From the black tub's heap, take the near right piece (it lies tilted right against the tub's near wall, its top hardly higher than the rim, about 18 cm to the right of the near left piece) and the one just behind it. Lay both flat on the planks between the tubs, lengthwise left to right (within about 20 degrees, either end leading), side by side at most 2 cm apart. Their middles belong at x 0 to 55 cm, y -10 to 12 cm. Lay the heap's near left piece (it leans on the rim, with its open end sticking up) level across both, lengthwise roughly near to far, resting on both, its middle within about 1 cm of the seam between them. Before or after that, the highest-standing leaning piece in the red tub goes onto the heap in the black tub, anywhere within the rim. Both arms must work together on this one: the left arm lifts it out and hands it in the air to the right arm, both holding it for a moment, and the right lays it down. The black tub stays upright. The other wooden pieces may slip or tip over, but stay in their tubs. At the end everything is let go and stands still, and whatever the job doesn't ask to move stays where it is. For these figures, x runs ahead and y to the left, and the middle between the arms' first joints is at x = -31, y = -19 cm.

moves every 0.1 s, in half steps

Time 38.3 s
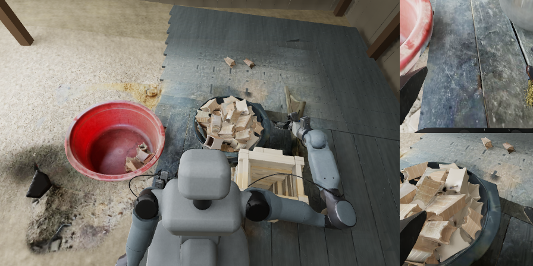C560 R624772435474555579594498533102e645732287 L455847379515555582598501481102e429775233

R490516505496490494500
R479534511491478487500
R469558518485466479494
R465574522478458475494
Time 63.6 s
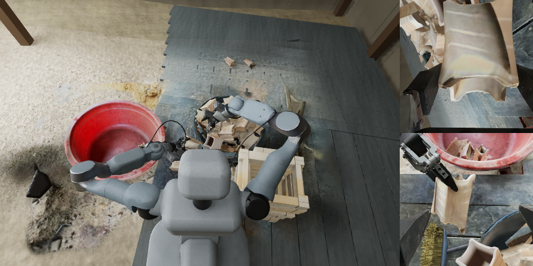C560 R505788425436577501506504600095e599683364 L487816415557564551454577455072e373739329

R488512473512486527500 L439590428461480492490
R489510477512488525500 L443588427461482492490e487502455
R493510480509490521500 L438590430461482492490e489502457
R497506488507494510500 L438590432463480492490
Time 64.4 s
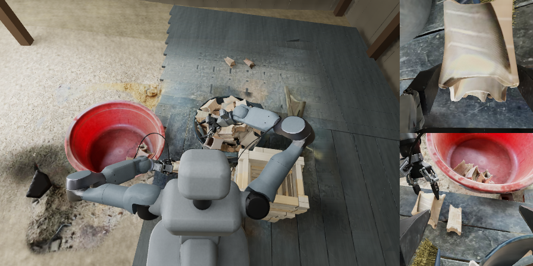C560 R502790420422563500496495600095e607691363 L464856386556579523484538409072e370742319

R504502502 L468622470459480492490
R504502502 L477618483464482494490
R502502502 L484610497470484496490e534574528
L490582503478488497490e529562516
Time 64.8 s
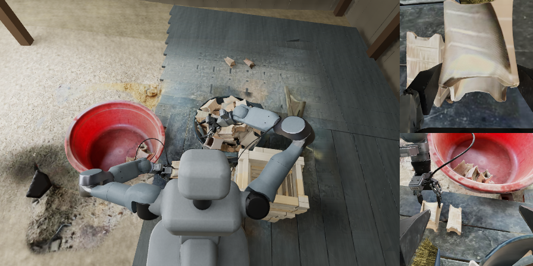C560 R502790420422563500496495600095e607691363 L462878382558581510496515401072e375753325

R504502502 L490556505486490497490
R504502502 L492524506494494498490
R502502502 L494508504
L500498502
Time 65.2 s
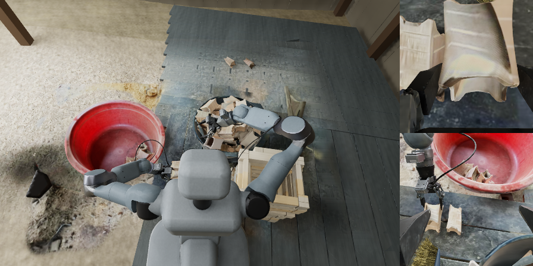C560 R502790420422563500496495600095e607691363 L461884383558581508499511401072e378758326

R504502502
R504502502
R502502502
hold
R504502502
R504502502
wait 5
L498520506504500502490
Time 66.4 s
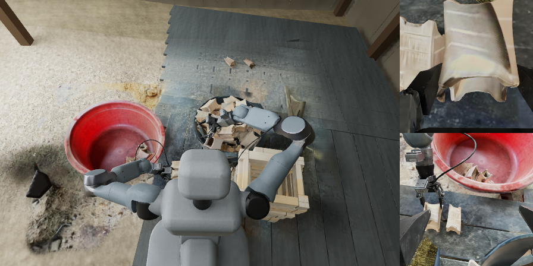C560 R503790420423563500495494600095e608691362 L461884384558581509499511401072e378758326

L497540512510500501490
L497550512510500501490
L492552506506500504490
L494542506
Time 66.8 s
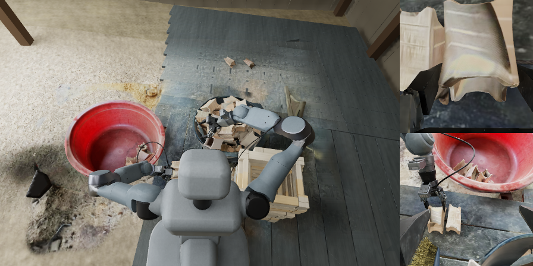C560 R503790420423563500496494600095e608691362 L461892386558580514499517402072e381763328

L496534504
L496520502
L496508498
L496502498
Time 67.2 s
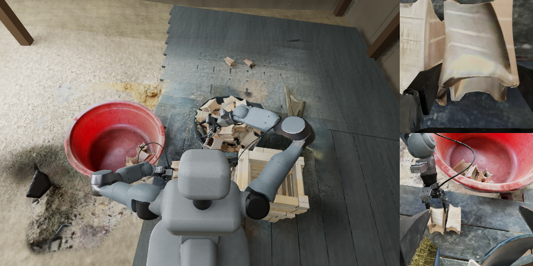C560 R503790420423563500496494600095e608691362 L461895386558581514499517402072e383765329

L498502498
L498502498
L498502498
L496504498
L496504500
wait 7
L500500498500500500514
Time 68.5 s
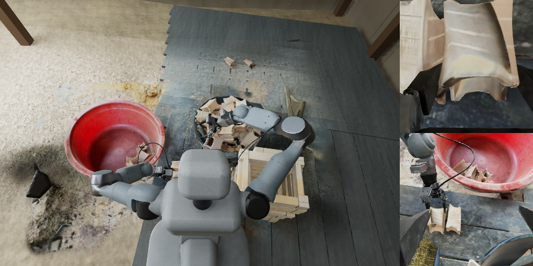C560 R503790420423563500496494600095e608691362 L460895386557581514499517402072e383765329

L500500496500500500509
L500500496500500500507
L498500496
L482480493
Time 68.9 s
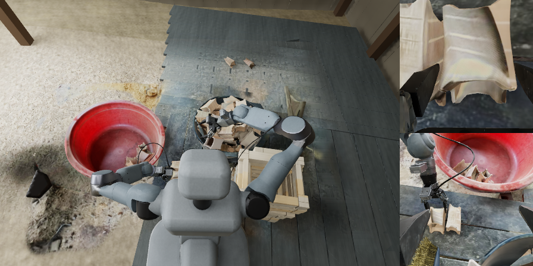C560 R503790420423563500496494600095e608691362 L460895386558581514499518402080e382764328

L467458490
L451432489
L447414491
L436408510498492504500
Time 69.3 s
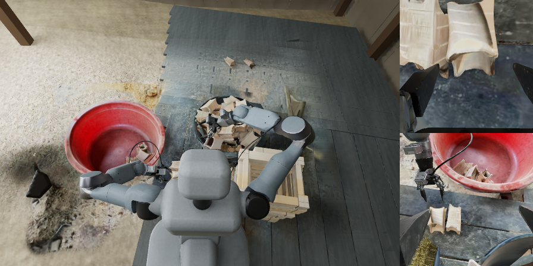C560 R503790420423563500496494600095e608691362 L449882383556582514500516401080e375753322

L435408526495486508500
L437410548493482514500
L432414562491478519500
L430418572489474519500
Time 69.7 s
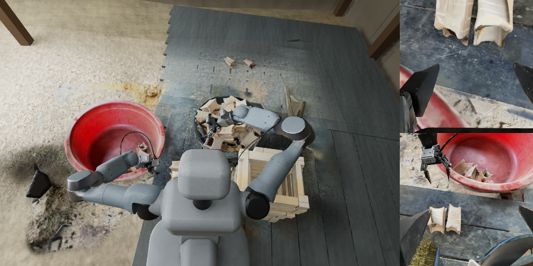C560 R503790420423563500496494600095e608691362 L434865392544589515513510401080e370742318

L423426577489472521500
L419452585489472521500e507510518
L414474593487472521500e514528537
L416506595487470521500
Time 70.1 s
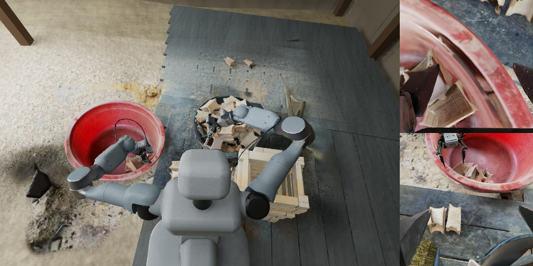C560 R503790420423563500496494600095e608691362 L419857406529595513529504404080e371743321

L414522599489472521500
L421532587489474519500
L425532579491476519500
L443526554493482512500
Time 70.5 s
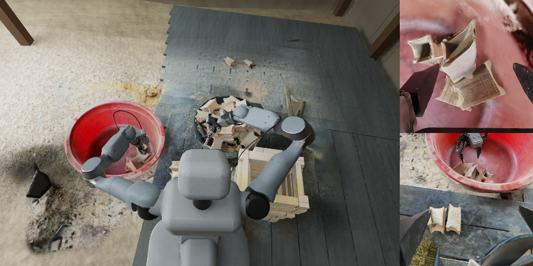C560 R503790420423563500496494600095e608691362 L405863423513599509545502411080e379750336

L460516537495486508500
L475508516496492506500
L492502506
hold
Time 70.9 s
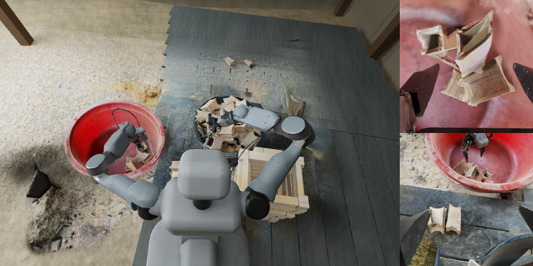C560 R503790420423563500496494600095e608691362 L399865428509599508550502413080e383752342

hold
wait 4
L504530502498498498500
L508558504496496496500
L508586502496494494500
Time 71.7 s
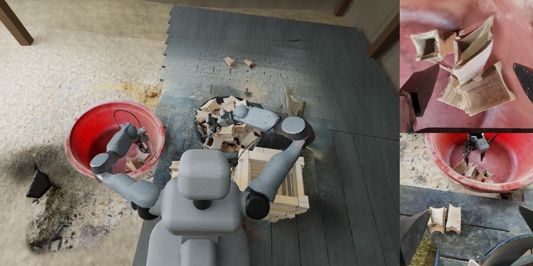C560 R503790420423563500496494600095e608691362 L402873429511599506551500414080e387756345

L502596504496494496500
L498592500496494498500
L500582502
L494566500
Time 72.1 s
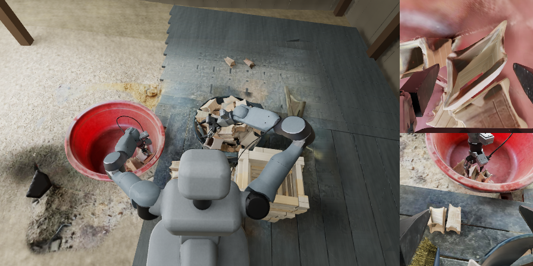C560 R503790420423563500496494600095e608691362 L404890430513599505553497415080e397765351

L496554498
L494530498500498502460
L494514496500498502460
L494504500502500500466
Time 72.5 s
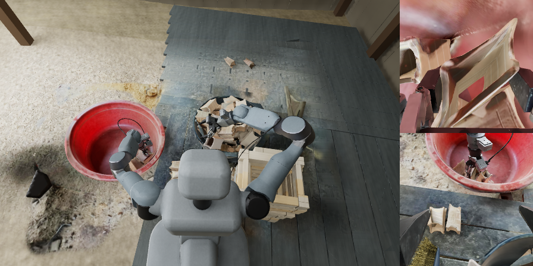C560 R503790420423563500496494600095e608691362 L403895430512599505553498415060e401768353

L498500500500500500476
L496500500500500500476
L496502500500500500476
L496502498
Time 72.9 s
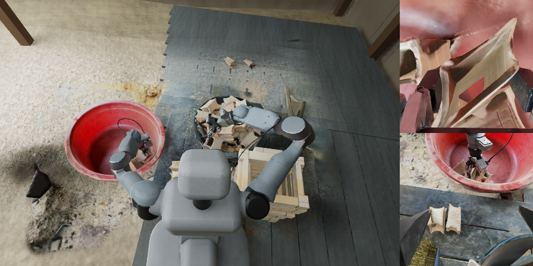C560 R503790420423563500496494600095e608691362 L404895430513599505553497415060e401768353

L496502498
hold
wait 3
L500474502
L500446506
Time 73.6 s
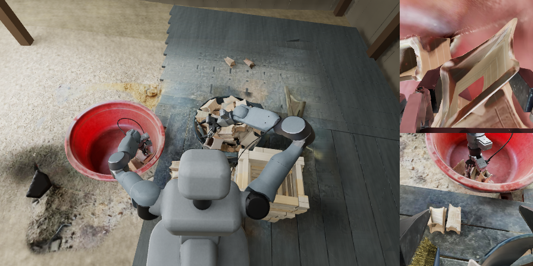C560 R503790420423564500496494600095e608691362 L403893430512599504553497416060e399767352

L507414514
L517396519504502496490
L523382517507508486490
L523374513509512479490
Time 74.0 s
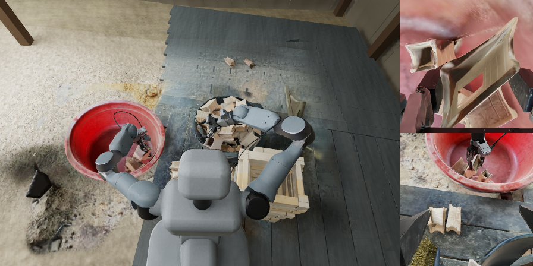C560 R503790420423564500496494600095e608691362 L404872431517598506551496414060e388757347

L519368511511512477490
L523364511510512473490
L525364509512514473490
L525364509512514473490e470472462
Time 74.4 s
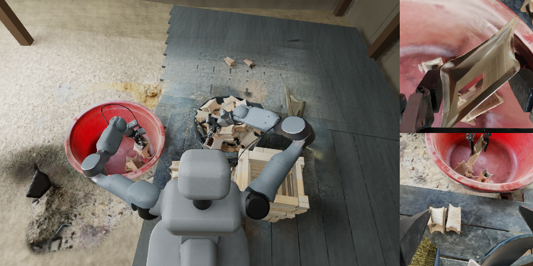C560 R503790420423564500496494600095e608691362 L407846432535593510542494410060e379748339

L546372501512514473490e476480465
L566380502514514471490
L592402490512516471490
L603414488512514473490
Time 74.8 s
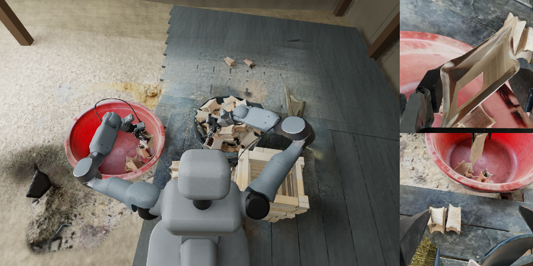C560 R503790420423564500496494600095e608691362 L421824431554583513532494406060e376744333

L615426481510516473490
L615430481510516473490
L617432483510514473490
L615432483513514475490
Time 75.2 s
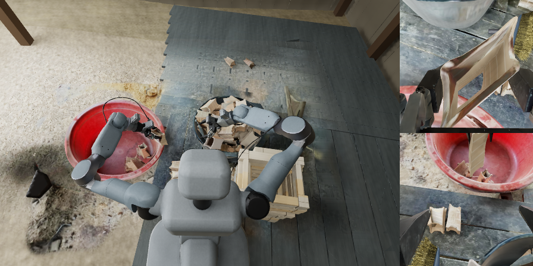C560 R503790420423564500496494600095e608691362 L444810428570570512522496403060e375745331

L615432481513514475490
L617430479511514475490
L617430479510514473490
L619430479512516473490
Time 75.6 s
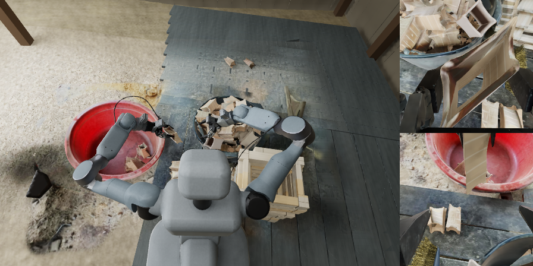C560 R503790420423564500496494600095e608691362 L467797424583555510512500401060e376747331

L607438481511514477490
L601440484509512477490e519534517
L573454487507508484490e517532511
L552466491505506488490
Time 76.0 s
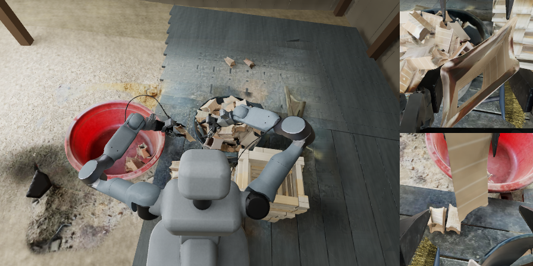C560 R503790420423564500496494600095e608691362 L484788421590544506505504400060e379752334

L524480497504502494490
L510488499
L502492500
L502492500
L502492500
L502492500
L500494502
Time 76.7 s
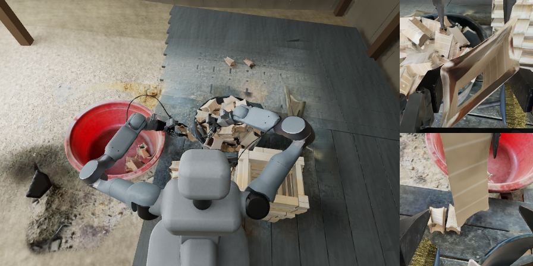C560 R503790420423564500496494600095e608691362 L487787420590542506505505400060e379753334

L500494502
L500496502
L500496500
L500496500
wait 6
R482514501502504498500
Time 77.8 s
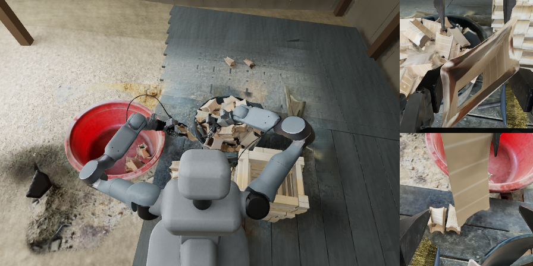C560 R502790421423564501497494600095e607691363 L486786421591542506505505400060e379753334

R464528500506506496500
R447542491506506496500
R441548492506506496500
R443548491
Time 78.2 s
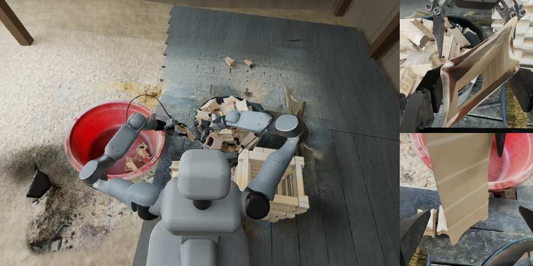C560 R493798421425566508501489599095e602692367 L486786421591542507505505400060e379753334

R448544495
R462534502
R472526504
R484514503500500500460
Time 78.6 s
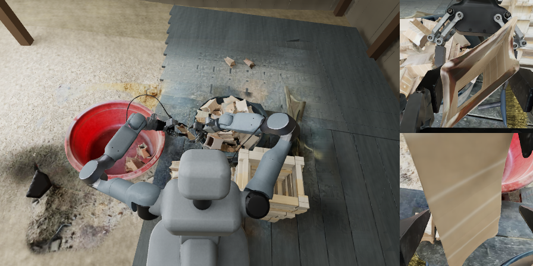C560 R486804421426566508501489599090e596696372 L486786421591542507505505400060e379753334

R490506501500500500460
R494500502500500500460
R496500500500500500469
R496500498498500502479
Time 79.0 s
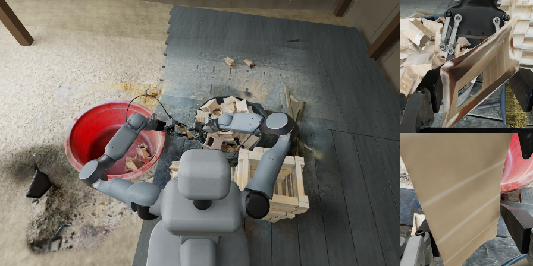C560 R485805422426566508501489599057e595696372 L486786421591542507505505400060e379753334

R498500498498500502479
R498500498498500500480
hold
hold
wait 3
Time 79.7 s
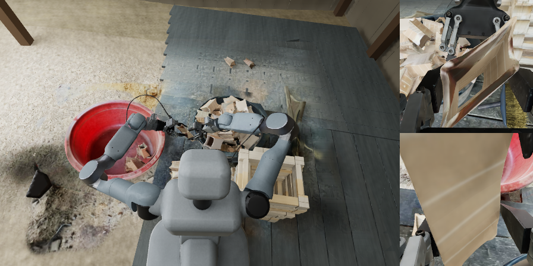C560 R485805421426566508501489599057e595697372 L486786421591542507505505400059e379753334

L500498500500500500533
L502498500500500500533
R498500500502500502481 L502498500498500500528
R498498500502500502481 L500502500498500500510
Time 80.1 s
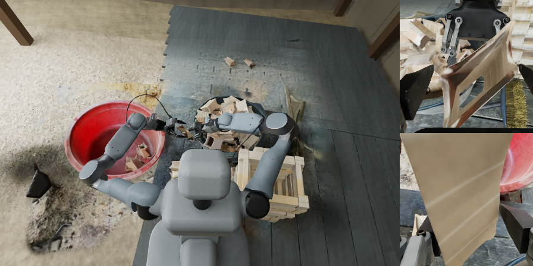C560 R485805421425566508501489599056e595696372 L487786421591542507505505400091e379752334

R528494500500498492481 L486496499
R556486505499498486490 L472490498
R595474516503500476490 L450480497
R619470517502500470490 L436472496
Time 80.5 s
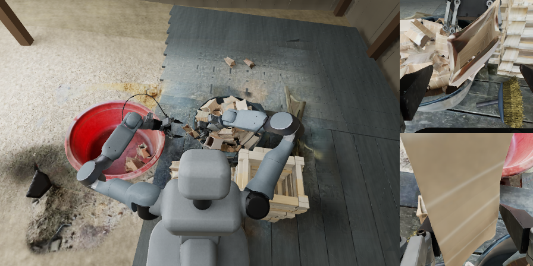C560 R499802422435575506499490600056e598689368 L480783420591542506504504400091e377750332

R629472518502500468490 L460486504492494506500
R631480518502500468490 L495502508487488513500
R633488518502500468490 L526516506481484517500
R635490520502500466490 L542524505477482519500
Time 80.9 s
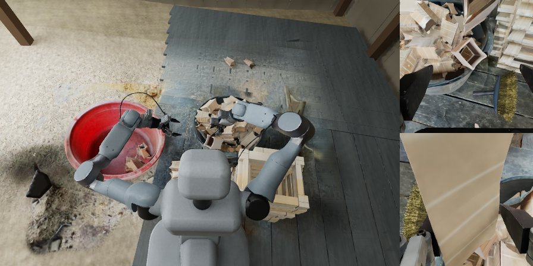C560 R526799424454589506495491599056e601679360 L479783422585551510515494401091e377748333

R635492520502500466490 L550526505475484520500
R635492520502500468490e511480475 L548526505475482522500
R635494520502500468490e511484479 L547524507477482521500
R633492520502500468490 L548522505477484519500
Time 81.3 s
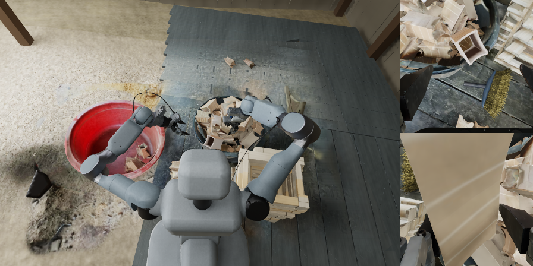C560 R553798427477597506492492599056e601674356 L489788424576564511530480407091e381745342

R633500520502500466490 L546526505477482521500
R633508520502500464490 L535536510474480528500e533312580
R617544513502500460490 L533538510474480532500e561316584
R601576510501500458490 L527540516474478532500e585332581
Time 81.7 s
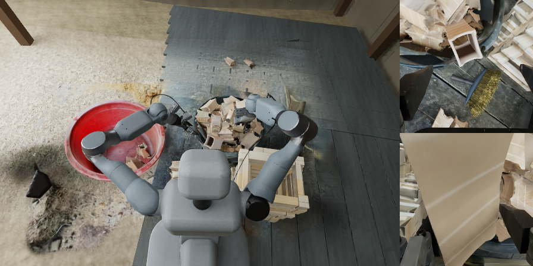C560 R578803431504600508490493599056e596673358 L501792424566575507545468417091e390715357

R566612498498500462490 L521534519478478529500
R546626497498500464490 L521534519478478527500
R526628496498498470490 L529534514478480525500e632392556
R522624495499498478490e470592560 L529532518478482525500e655394549
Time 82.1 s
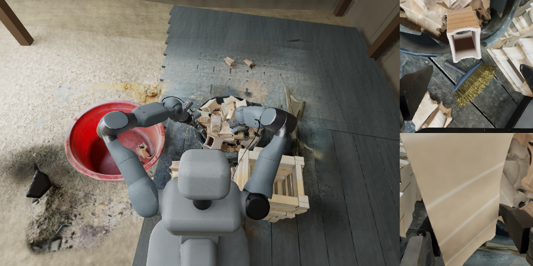C560 R586827430527596507488496599056e586685371 L510798426552586500562463431091e413693370

R516614497499498488490e489590545 L527544520482482525500
R504606500 L529556520485484521500
R500578504 L523560511491492513500e598494526
R504554504 L512558505496498506500e561510520
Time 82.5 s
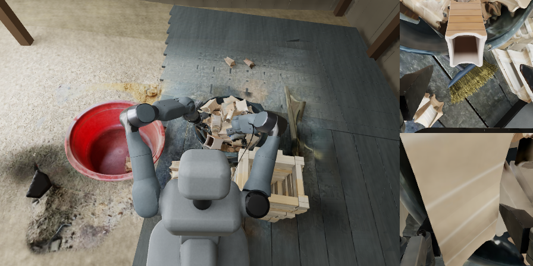C560 R587846430530595507487497599056e584699378 L517807428542591496571464440091e436686377

R504524504 L504542504
R502508502 L504532498
R500500504 L502516500
L496508500
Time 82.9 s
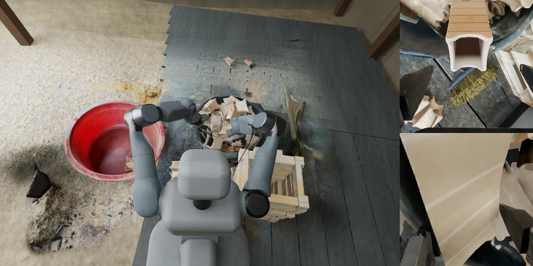C560 R588848430530595507487497599056e584702379 L518812428542591496571464440091e439688378

L496504502
L496504500
L494504500
L494504500
L496504500
L496504500
L496504500
L496504500
L496504498
L496504498
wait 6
R500506500
R500512500
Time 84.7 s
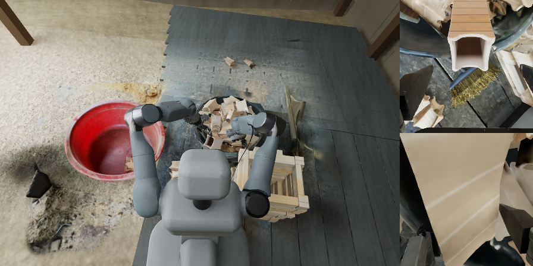C560 R588848430530595507487497599056e584702379 L518813428542591496572464440091e439689378

R500514500
R500514500
R498514500
R498512500502500502490
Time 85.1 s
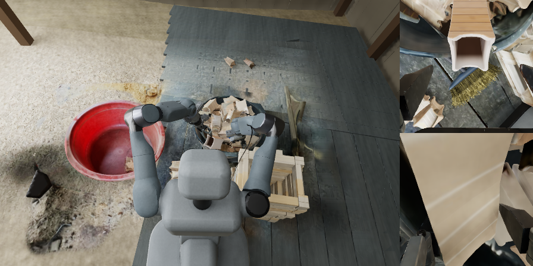C560 R588852431530595508487496599056e583705379 L518813428542591496572464440091e439689378

R498512500
R500514498
R500516496
R500514498
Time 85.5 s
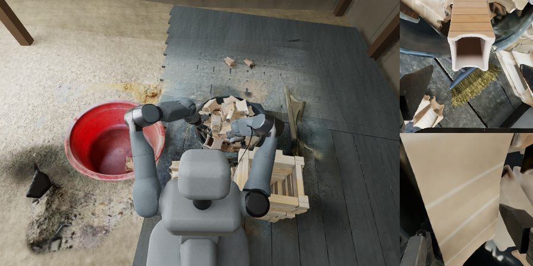C560 R588854430530595508487495599056e584707380 L518813428542591496572464440091e439689378

R498514500502498500490
R498514498
R498516496
R500500500
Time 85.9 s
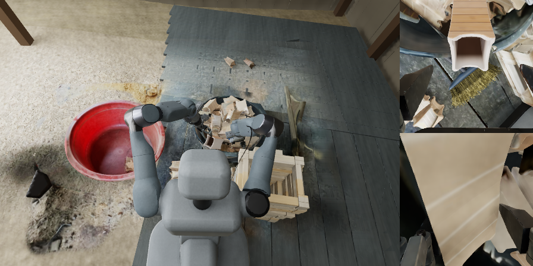C560 R588855431530595509487494599056e584707380 L518813428542591496572464440091e439689378

hold
hold
R500498498
R500496498
